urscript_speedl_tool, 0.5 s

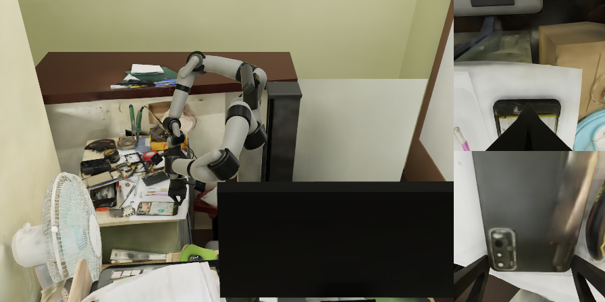R -231 1229 1646, -1 100 -1, -53 0 85, 76. L -194 1208 1392, 0 100 -1, -2 -1 -100, 0. Base. Camera 1245, 0 56 83, 100 0 0

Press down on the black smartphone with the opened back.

speedl(in_tool([0.017, 0.010, -0.051, 0.01, -0.02, -0.54]), a=5) # right
rq_move(69) # right
speedl(in_tool([0.000, 0.000, 0.000, 0.00, 0.00, 0.00]), a=5) # left
rq_move(255) # left
set_base([0.000, 0.000, 0.000])
